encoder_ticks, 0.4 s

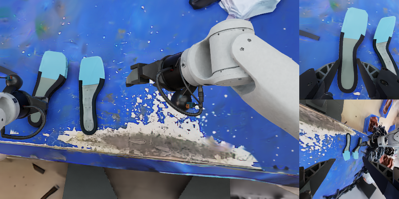R joints -44 -47 32 -110 -36 -44 56, 369 23 246, 6 62 -79, -21 78 59, 82. L joints 103 -36 -76 -97 -68 43 14, 378 340 43, 43 -11 -90, -3 -99 10, 50. Camera 110 -10 927, 31 2 -95, 6 -100 0
1543,1512,2418,799,1638,1546,2685,82,3218,1634,1180,944,1269,2533,2204,50

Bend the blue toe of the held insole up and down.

1543,1512,2418,799,1638,1546,2685,82,3230,1721,1204,884,1263,2505,2130,6
